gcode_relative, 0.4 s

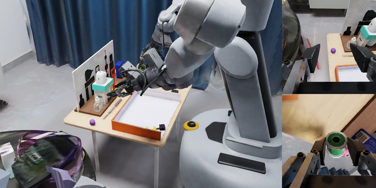R 454 -211 73, 45 1 -89, 67 66 34, 38. L 386 271 212, 86 -12 -49, -8 -99 9, 57. Camera -54 1102 756, 32 -80 -51, -93 -36 -1

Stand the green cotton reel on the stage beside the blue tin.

T1 G91 G1 X-13.0 Y13.7 Z7.2 A11.6 B0.9 C-11.1 S27.5
T2 G91 G1 X0.0 Y0.0 Z0.0 A0.0 B0.0 C0.0 S57.4
